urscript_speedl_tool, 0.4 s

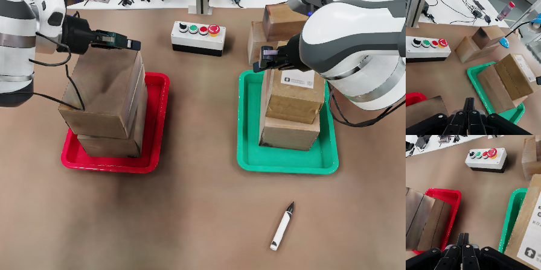R 125 591 506, -55 76 35, 83 50 23, 1. L -161 592 572, 79 53 31, 61 -57 -55, 0. Camera 860, 0 87 49, 100 0 0

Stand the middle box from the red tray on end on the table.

speedl(in_tool([-0.014, -0.081, 0.073, -0.09, -0.04, 0.04]), a=5) # right
rq_move(254) # right
speedl(in_tool([-0.007, -0.062, -0.098, -0.02, 0.11, 0.07]), a=5) # left
rq_move(253) # left
